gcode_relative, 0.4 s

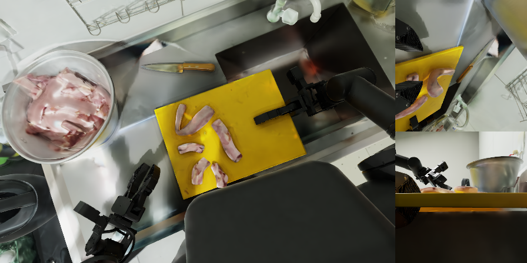R 223 -214 24, 5 100 -5, -2 -5 -100, 8. L 213 171 69, 64 -70 -31, -35 -63 70, 46. Camera 159 34 780, 14 -6 -99, -39 -92 0

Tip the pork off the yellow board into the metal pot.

T1 G91 G1 X-0.6 Y0.2 Z-0.3 A0.1 B-0.3 C0.0 S0.0
T2 G91 G1 X0.0 Y0.1 Z-0.2 A-0.3 B-0.1 C0.2 S44.2
